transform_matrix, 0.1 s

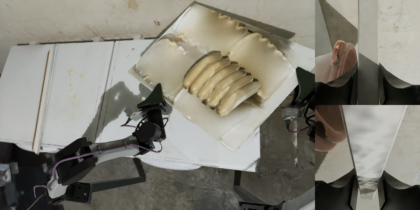R 469 -472 221, 70 71 2, -2 0 100, 28. L 424 0 221, 97 25 3, -2 -1 100, 28. Camera 147 -196 928, 28 26 -93, 8 -97 -24
right matrix: -0.713 -0.024 0.700 0.469 0.701 -0.002 0.713 -0.472 -0.016 1.000 0.018 0.221; gripper: 0.028
left matrix: -0.250 -0.025 0.968 0.424 0.968 -0.005 0.250 0.000 -0.001 1.000 0.026 0.221; gripper: 0.028

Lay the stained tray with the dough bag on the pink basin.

right matrix: -0.714 -0.001 0.700 0.469 0.700 -0.019 0.714 -0.471 0.013 1.000 0.014 0.217; gripper: 0.000
left matrix: -0.249 -0.015 0.968 0.425 0.968 -0.024 0.248 0.000 0.020 1.000 0.021 0.216; gripper: 0.000
